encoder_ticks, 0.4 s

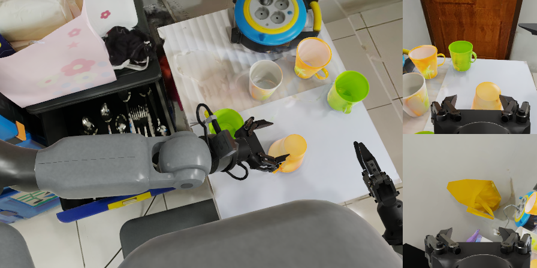R joints 13 -56 -118 127 121 15 -67, 215 -363 255, 97 17 15, 20 -33 -92, 88. L joints -13 -71 73 -114 -79 27 -21, 293 -253 126, 13 -80 -58, -99 -17 1, 81. Camera 105 -20 982, 28 -7 -96, -25 -97 0
2202,1413,707,3491,3420,2220,1288,88,1902,1240,2873,753,1152,2359,1814,81

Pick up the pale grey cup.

2202,1413,707,3491,3420,2220,1288,89,1880,1268,2854,829,1141,2325,1845,89
